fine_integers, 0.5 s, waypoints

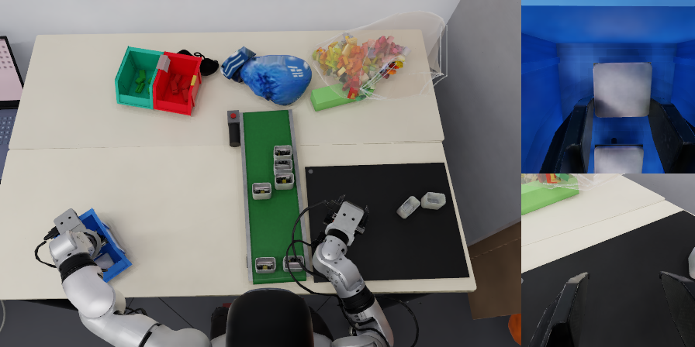R 337 -203 85, 83 -47 -30, -49 -87 2, 53. L 252 419 19, 22 16 -96, 61 -79 1, 37. Camera 30 8 1008, 39 1 -92, 0 -100 -1
33715,-20253,8535,22370,-5768,16298,5342,25247,41871,1858,-28669,-9866,-4086,3677

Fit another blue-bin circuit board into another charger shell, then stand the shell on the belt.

33213,-32336,7452,20419,-8706,14684,4808,25315,41924,7742,-28672,-9816,-4022,2244
